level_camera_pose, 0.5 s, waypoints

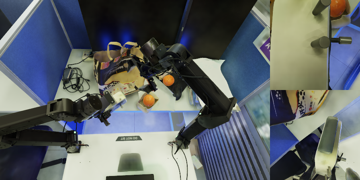R 8 498 394, -53 82 21, 54 52 -66, 86. L -125 620 322, 41 70 58, 59 28 -76, 47. Camera 838, 2 83 56, 100 -2 0
R502624349447582521554552434086 L469655331541570558559528424047

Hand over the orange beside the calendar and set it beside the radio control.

R532635374456573553573563473087 L449663331518584551591505460000
